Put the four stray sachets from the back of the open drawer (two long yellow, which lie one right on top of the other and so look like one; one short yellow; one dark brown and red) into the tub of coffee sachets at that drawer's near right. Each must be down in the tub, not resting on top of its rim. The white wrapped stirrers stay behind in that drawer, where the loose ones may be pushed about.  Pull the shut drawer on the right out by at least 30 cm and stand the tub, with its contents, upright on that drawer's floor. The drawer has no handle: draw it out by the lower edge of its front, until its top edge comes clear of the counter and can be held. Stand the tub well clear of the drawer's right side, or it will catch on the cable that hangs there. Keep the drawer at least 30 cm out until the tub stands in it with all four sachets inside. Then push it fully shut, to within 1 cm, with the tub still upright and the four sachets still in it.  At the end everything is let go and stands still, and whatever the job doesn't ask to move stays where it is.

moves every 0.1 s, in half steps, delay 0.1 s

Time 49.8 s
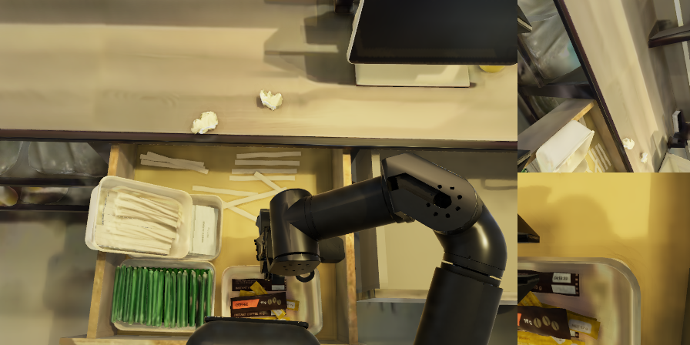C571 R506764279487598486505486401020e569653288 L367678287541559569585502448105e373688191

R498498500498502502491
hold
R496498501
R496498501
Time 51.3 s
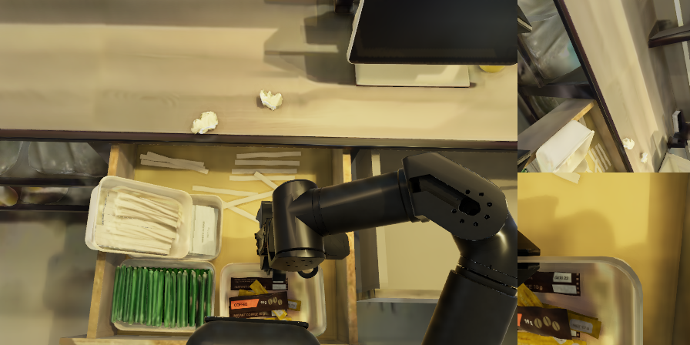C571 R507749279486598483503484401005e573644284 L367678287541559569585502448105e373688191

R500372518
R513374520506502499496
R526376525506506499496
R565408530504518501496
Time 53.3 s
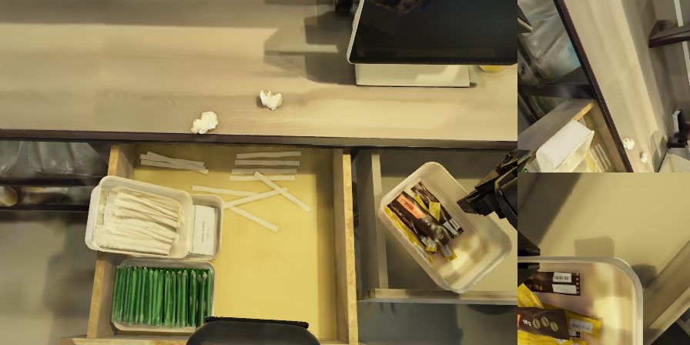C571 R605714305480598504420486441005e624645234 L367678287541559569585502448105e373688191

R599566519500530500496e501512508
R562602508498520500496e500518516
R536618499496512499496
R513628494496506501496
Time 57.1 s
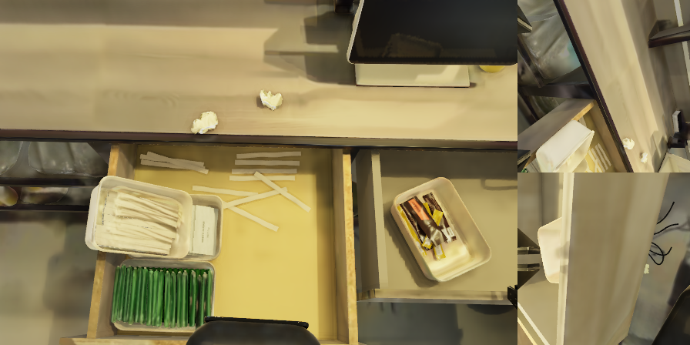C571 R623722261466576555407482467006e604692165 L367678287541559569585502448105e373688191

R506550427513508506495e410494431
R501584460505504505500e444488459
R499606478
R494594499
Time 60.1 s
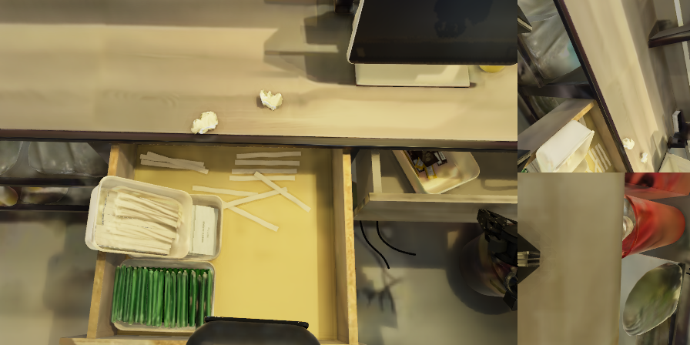C571 R626747310477567571403486482000e616703194 L367678287541559569585502448105e373688191

R500492601506506499500
R500490591506504499500e520484574
R500492577e516480560
R501492564504502497500
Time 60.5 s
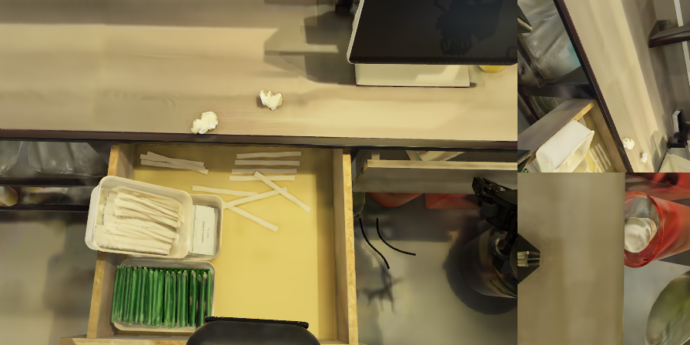C571 R626747328480565574402487486000e620702209 L367678287541559569585502448105e373688191

R502496546
R499494536
R501494524
R501494520
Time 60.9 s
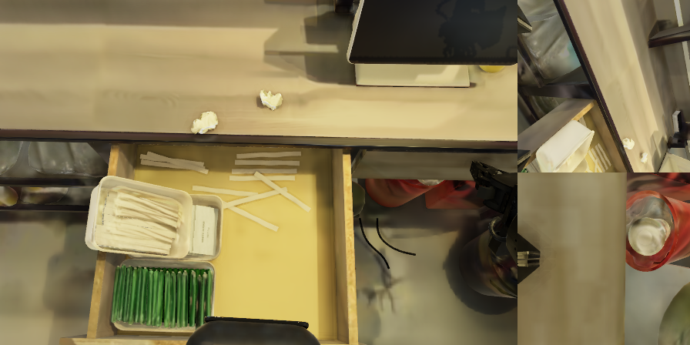C571 R627747337482564574402488487000e621701217 L367678287541559569585502448105e373688191

R502496512
R501496506
R500496502
R502496502
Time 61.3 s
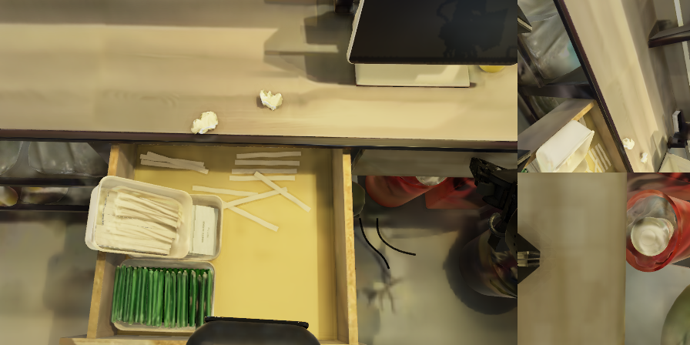C571 R627747338482564575402488487000e621701219 L367678287541559569585502448105e373688191

R502496502
R500496502
R500496502
R502496502
R500496502
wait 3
R501496490500500500514
R503492477500500500508
R505488445498500500520
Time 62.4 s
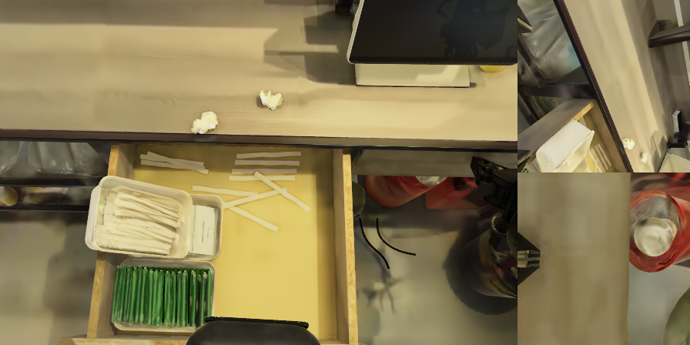C571 R627745338482563575402488486005e621701217 L367678287541559569585502448105e373688191

R507486420498500500514
R508484410498500500527
R508488406496502501520
R506492428496502501518e494490438
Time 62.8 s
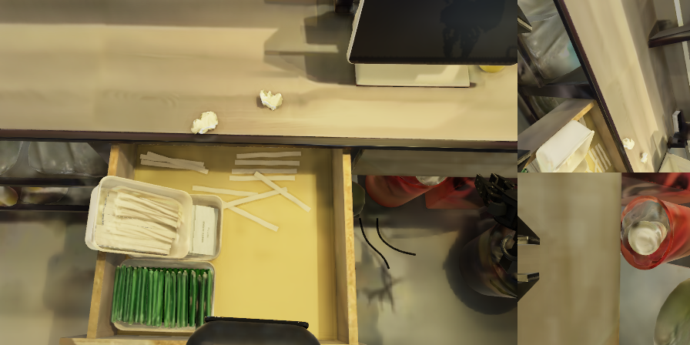C571 R628740324482563576402488486031e620700205 L367678287541559569585502448105e373688191

R505496451498502500509e496488456
R504504473498500500505
R500508488
R499508494
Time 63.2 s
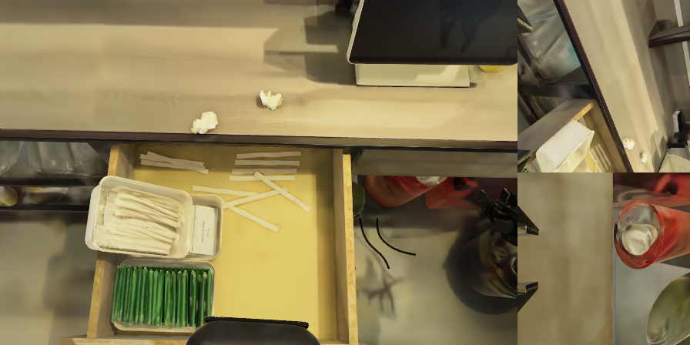C571 R629737317482563576402489486044e620699197 L367678287541559569585502448105e373688191

R501508494
R501508494
R499508496
R499506496
R500506498
R500504498
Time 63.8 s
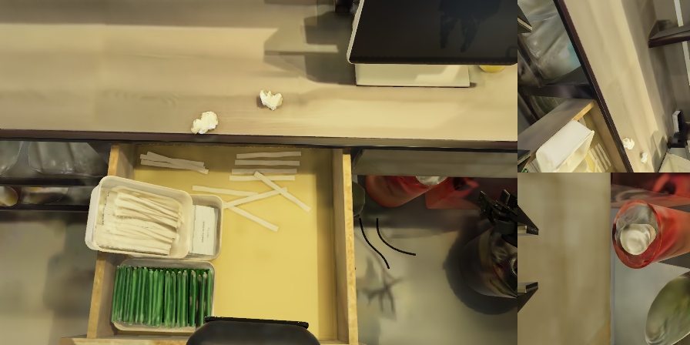C571 R629738316482563575402488486044e620699197 L367678287541559569585502448105e373688191

hold
hold
hold
hold
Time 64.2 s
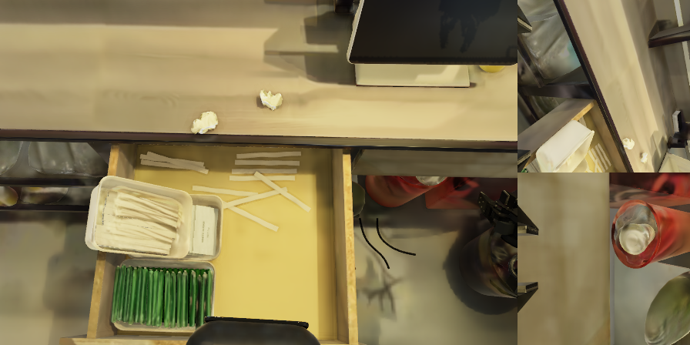C571 R629738316482563575402488487044e619699197 L367678287541559569585502448105e373688191

hold
hold
hold
hold
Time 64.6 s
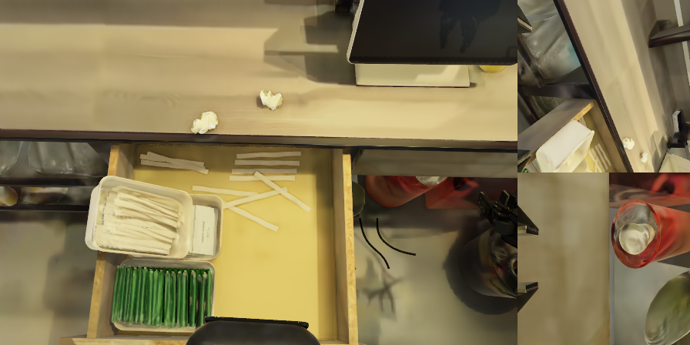C571 R629739316482563575402488486044e619699197 L367678287541559569585502448105e373688191

hold
hold
hold
hold
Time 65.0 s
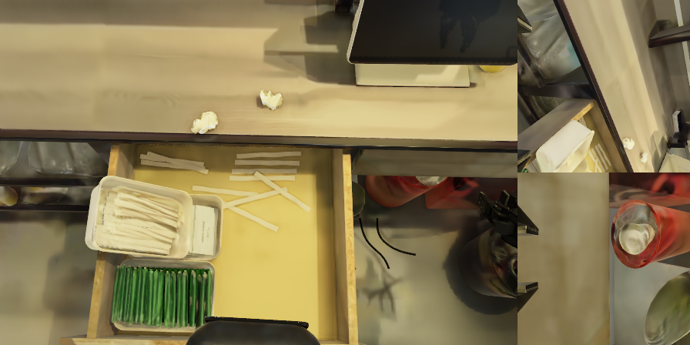C571 R629739316482563575402488486044e619699197 L367678287541559569585502448105e373688191

hold
hold
hold
hold
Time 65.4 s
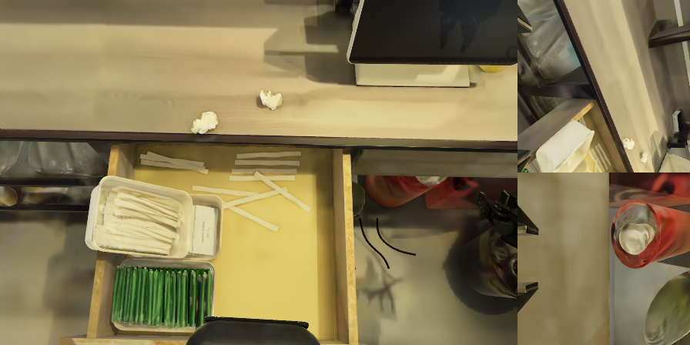C571 R629739316482563575402488486044e619699197 L367678287541559569585502448105e373688191

done
